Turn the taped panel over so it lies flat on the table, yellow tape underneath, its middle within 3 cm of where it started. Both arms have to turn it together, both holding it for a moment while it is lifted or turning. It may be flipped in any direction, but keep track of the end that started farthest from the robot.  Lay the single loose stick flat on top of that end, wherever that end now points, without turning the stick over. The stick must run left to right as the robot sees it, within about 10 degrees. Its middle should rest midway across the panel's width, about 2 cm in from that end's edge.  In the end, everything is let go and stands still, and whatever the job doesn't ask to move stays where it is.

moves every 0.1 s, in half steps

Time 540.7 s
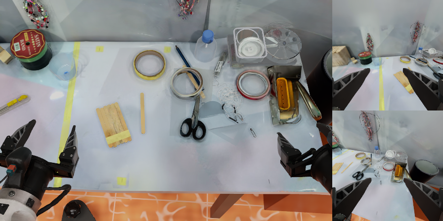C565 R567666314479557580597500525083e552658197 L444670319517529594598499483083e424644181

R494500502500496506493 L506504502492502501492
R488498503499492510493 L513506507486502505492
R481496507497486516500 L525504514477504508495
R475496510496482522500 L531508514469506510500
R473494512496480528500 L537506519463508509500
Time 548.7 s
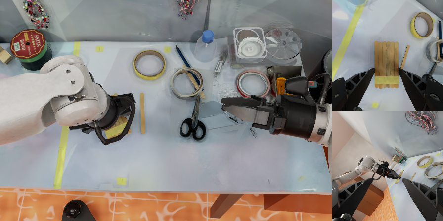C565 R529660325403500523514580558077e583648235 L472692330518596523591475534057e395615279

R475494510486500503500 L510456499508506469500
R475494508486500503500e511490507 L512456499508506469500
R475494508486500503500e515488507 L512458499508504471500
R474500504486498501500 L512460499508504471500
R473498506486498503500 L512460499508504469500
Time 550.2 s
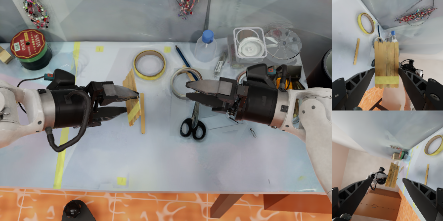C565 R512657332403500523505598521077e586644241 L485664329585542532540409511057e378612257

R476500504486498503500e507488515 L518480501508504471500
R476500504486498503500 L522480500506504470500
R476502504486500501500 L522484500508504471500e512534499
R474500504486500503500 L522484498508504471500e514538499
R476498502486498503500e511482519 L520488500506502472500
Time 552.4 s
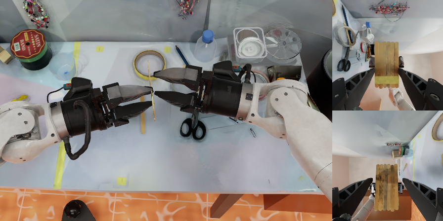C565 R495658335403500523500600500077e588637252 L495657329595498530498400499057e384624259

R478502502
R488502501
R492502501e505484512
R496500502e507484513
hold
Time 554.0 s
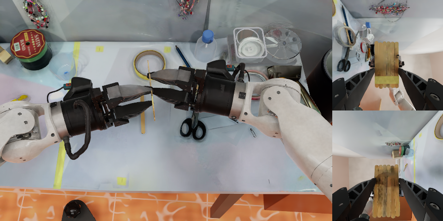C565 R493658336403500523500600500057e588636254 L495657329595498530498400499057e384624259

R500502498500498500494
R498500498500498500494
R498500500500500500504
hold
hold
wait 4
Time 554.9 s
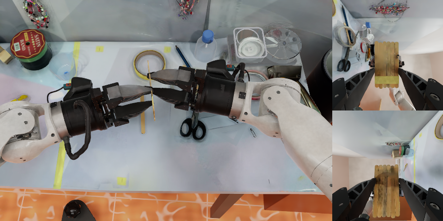C565 R493658336403500523500600500057e588636255 L495657329595498530498400499057e384624259

L500500500500500500526
L500500500500500500526
L500500500500502500517
hold
hold
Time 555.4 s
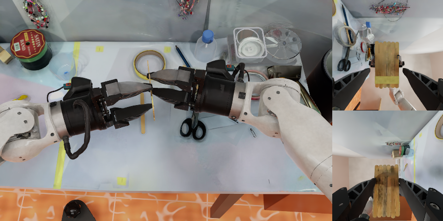C565 R493658336403500523500600500057e588636255 L495657329596498529498400499082e383624259

hold
hold
L484500495
L469500490
R494504500501500492500 L443500484
R486506499501500486500 L425498478
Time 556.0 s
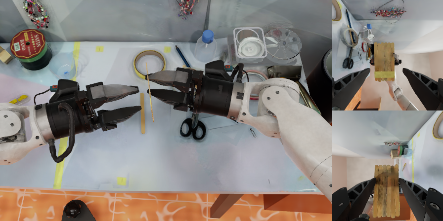C565 R492659336403502523502600500057e588636255 L489657327596497529497400498082e381621256

R474506502502502476500e513474513 L411496479
R466510503503504466500e513470517 L405490479
R460510499503502458500 L401486480
R460512499503502456500 L401484484
R462514501503502456500 L399482488
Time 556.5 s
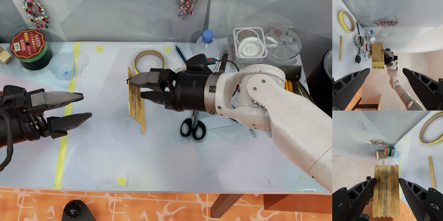C565 R484665336411537526538592499057e589630260 L461653321596497528497400499082e373609245

R460518499503502456500 L400480490
R464522499503502456500 L406480493
R464522499503500456500 L414482493
R470528502503502456500 L432484497
R470530502503502456500e444506544 L446486498
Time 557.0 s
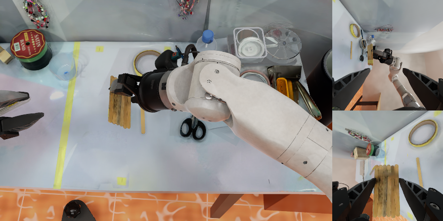C565 R476673336435570529573568499057e580628271 L440648319596497529497400499082e370601239

R474536502503502456500e436508543 L466490499
R476536504503504458500 L478494500
R484542505503504456500 L490496499
R484546503504502454500 L496498502
R488552503504504454500 L500500502
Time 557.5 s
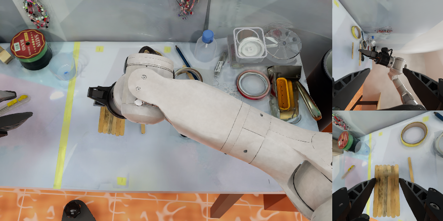C565 R471684336465588532593537498057e563628280 L437647319596497529498400499082e370600238

R490552505502504454500
R496552506501504456500
R497548508503504460500
R502548504502502474500
R502546504501502484500
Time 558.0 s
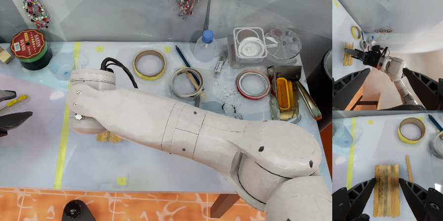C565 R469698337499594534600502496057e542628285 L437647319596497529498400499082e370600238

R506536504501502492500
R500526500e492492505
R502512502e500488506
R504500506
R502496506
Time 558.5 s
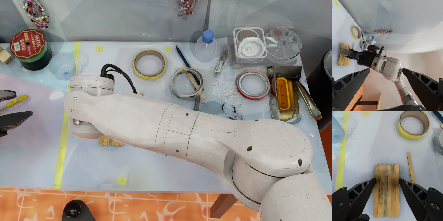C565 R470702336501594534600500495057e539627286 L437647319596498529498400499082e370600238

R502498504
R502498504
R502498504
R502498504
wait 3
R502504502
R502508502
R502506502
R500506498
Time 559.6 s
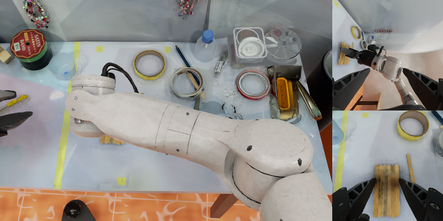C565 R470703338501594535600500495057e540627286 L437647319596498529498400499082e370600238

R500506498e496488506
R500508498e495486508
R502504504
R498504500
R498504498
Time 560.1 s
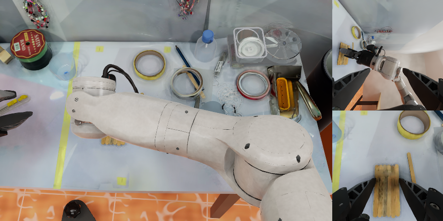C565 R470704337501594535600500495057e539625287 L437647319596498529498400499082e370600238

R498506498
R498508498
R498508498e494490506
R498508496e494488506
R500500500500500500500
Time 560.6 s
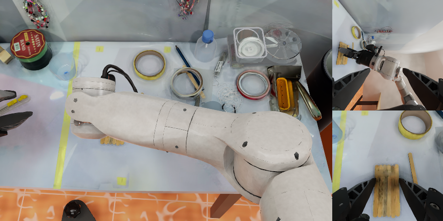C565 R470705338501594535600501495057e539624287 L437647319596498529498400499082e370600238

hold
hold
hold
R500502500500500500516
R500502500500500500516
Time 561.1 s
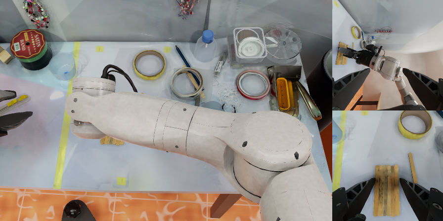C565 R470705338501594535600501495065e539624287 L437647319596498529498400499082e370600238

R500500500500500500510
hold
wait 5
R502486500
R506474500
R523458510504494500500
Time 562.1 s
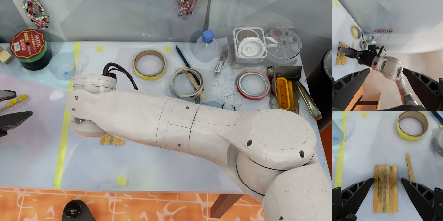C565 R471702338501594535600501495071e542622288 L437647319596498529498400499082e370600238

R541450513506490498500
R559462519508490499500
R563480519510488501500
R555500514508488499500
R542512507506490498500
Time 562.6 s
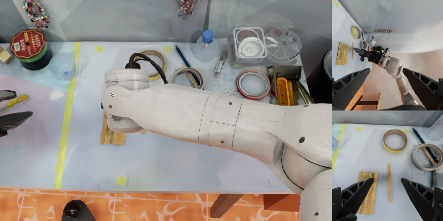C565 R484696342498591541600500503071e556619288 L437647319596498529498400499082e370600238

R520514504504494498500
R510514501
R498508498
R498504498
hold
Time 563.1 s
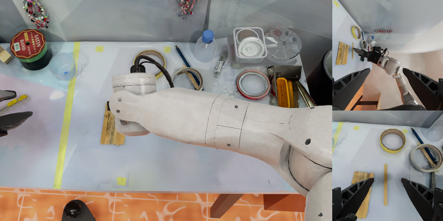C565 R487698342498591542600499506071e558619287 L437647319596498529498400499082e370600238

hold
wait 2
R500506498500498502460
R500510496500498502460
R502512496500500500471
R500508496500500500489
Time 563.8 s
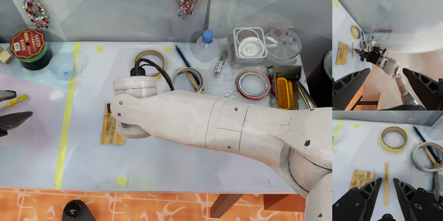C565 R487700342497590542600500507032e558619287 L437647319596498529498400499082e370600238

R500508498
R500508498
R500510498
R498508500
R500510500
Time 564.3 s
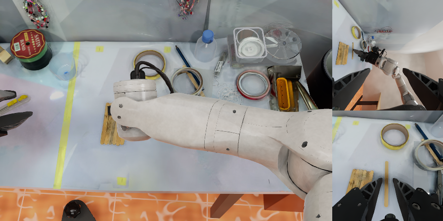C565 R487702341497591542600500507029e558620286 L437647319596498529498400499082e370600238

R500510500
R500512498
R500508500
R500506500
R500504500
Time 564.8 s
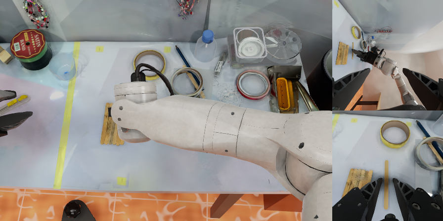C565 R487704341497591542600500507029e557621286 L437647319596498529498400499082e370600238

R500506500
R500506500
R500506500
R500506500
R500500500
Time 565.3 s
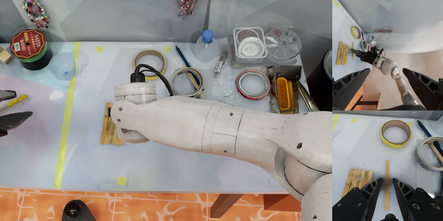C565 R486705342497590543600500507029e557622286 L437647319596498529498400499082e370600238

R500500500
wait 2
R502502500
R502504500
R502504498
R502504498
R502504498
R502504498
R502504498
R502504498
R502504498
R502504498
R502504498500500500494
R502504498500500500494
R502504498500500500488
R502504498500500500488
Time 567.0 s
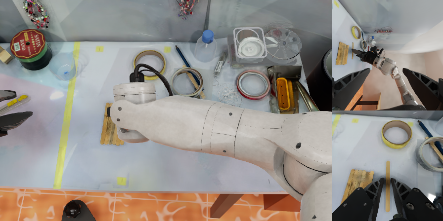C565 R486705342496590543600501507017e557622286 L437647319596498529498400499082e370600238

R504504498500500500489
R504504498500500498492
R504504498500500498494
R506504498498502498495
R506504498498502500495
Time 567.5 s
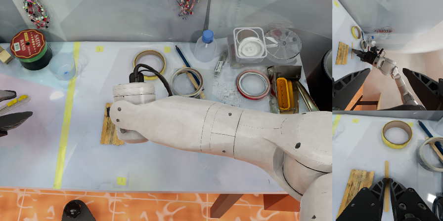C565 R486705342496590543600501507008e557622286 L437647319596498529498400499082e370600238

R506504498500500500495
R504504498500500500504
R504504496
R504504498
R504504498
R504504496
R504504498
R504504498
R504504498
R504504498
R504504498
R504504498
R502488498
R500472498498498498500
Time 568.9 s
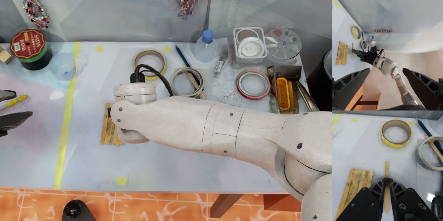C565 R486704341497591542600500508008e557621286 L437647319596498529498400499082e370600238

R494466502500482500500
R487464509504468502500
R489470509502462500500
R485472507502458498500
R485472509502458500500e514484501
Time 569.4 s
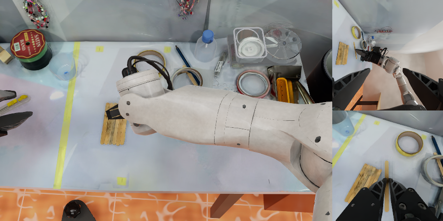C565 R483698341485591539594500534008e561616287 L437647319596498529498400499082e370600238

R483476507502458500500e512486501
R481480509502460500500
R481484509502458500500
R483486511502458500500
R483488511502458498500
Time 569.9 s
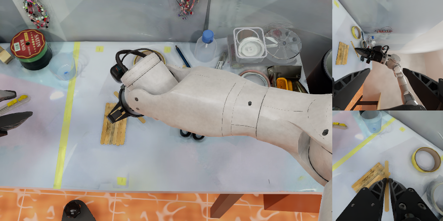C565 R478695342470591529570501571008e562610289 L437647319596498529498400499082e370600238

R483492511502460498500
R481494509502458498500
R483498509502458498500
R483500511502458500500
R487504511502458498500
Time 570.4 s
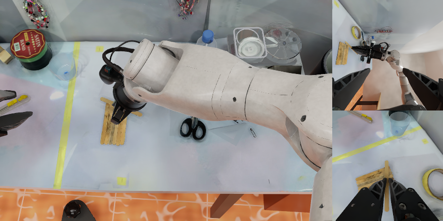C565 R473696342461591515537501593008e556604292 L437647319596498529498400499082e370600238

R489508511502458498500
R489508511502462498500
R493510511502466498500
R493512510504474500500
R495516508504482500500
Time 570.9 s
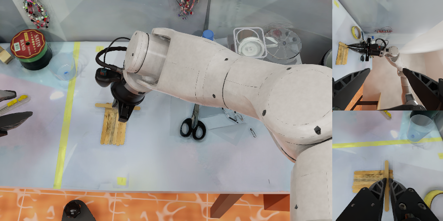C565 R471700343458591504508499600008e547602294 L437647319596498529498400499082e370600238

R496518502500490500500
R496516500
R498508502
hold
R496498500
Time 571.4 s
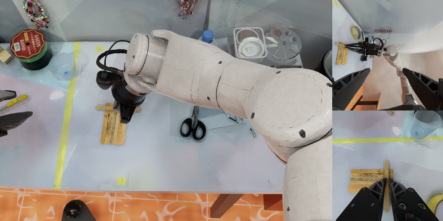C565 R471703343458591503505500600008e544604293 L437647319596498529498400499082e370600238

R496498500
R496498500
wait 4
R494500500
R492502499
R494502498
R498502500
R498504500
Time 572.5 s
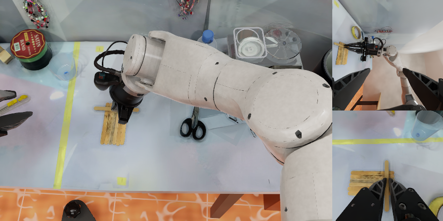C565 R469703343458591502505500600008e543605293 L437647319596498529498400499082e370600238

R498504500
R500504500
R500506502
R500506502
R502506500
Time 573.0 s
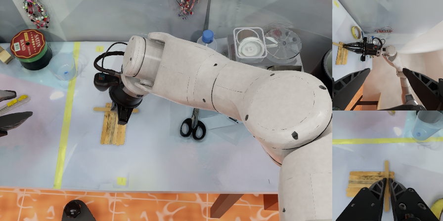C565 R469704343458591502505500600008e543605293 L437647319596498529498400499082e370600238

R502506500
R502508500
R500500500
R500500500
hold
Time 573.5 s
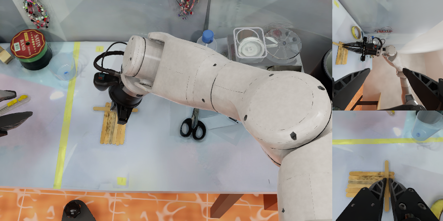C565 R469704343458591503505499600008e542605293 L437647319596498529498400499082e370600238

R502498500
hold
hold
R502500500500500500519
R502500500500500500519
R502500500500500500512
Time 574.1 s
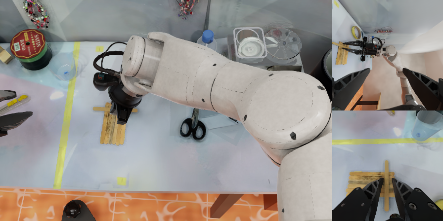C565 R469704343458591503505499600023e542605293 L437647319596498529498400499082e370600238

hold
hold
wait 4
R500486500
R502474500
R502450500
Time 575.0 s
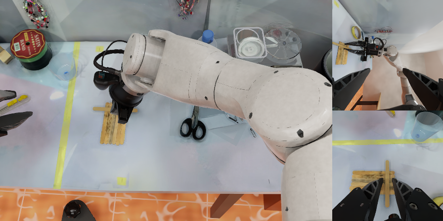C565 R470701343458591502505500600025e545603294 L437647319596498529498400499082e370600238

R504436498
R510422497
R517420493
R521426490e555466492
R523434486e555474488
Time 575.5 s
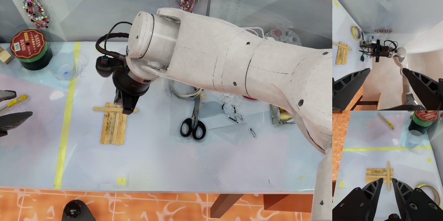C565 R474685341459591503505499600025e554593293 L437647319596498529498400499082e370600238

R520450481
R519460485
R513476491
R506484496
R500492498
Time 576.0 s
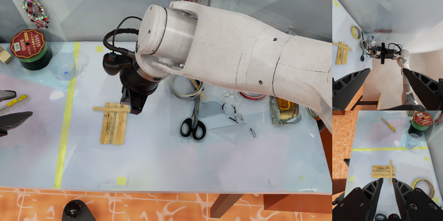C565 R479677338458591502505500600025e562589291 L437647319596498529498400499082e370600238

R500494500
R498496502
R498496502
R498496502
R498496502
R498496502
R498498502
hold
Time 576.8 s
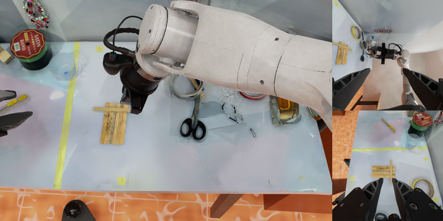C565 R479677338458591502505500600025e562588291 L437647319596498529498400499082e370600238

hold
hold
hold
hold
hold
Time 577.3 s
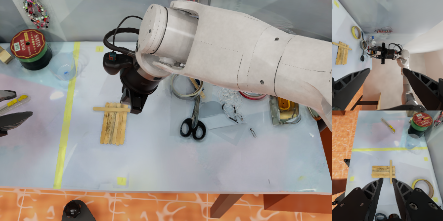C565 R479677338458591502505500600025e562588291 L437647319596498529498400499082e370600238

hold
hold
hold
hold
hold
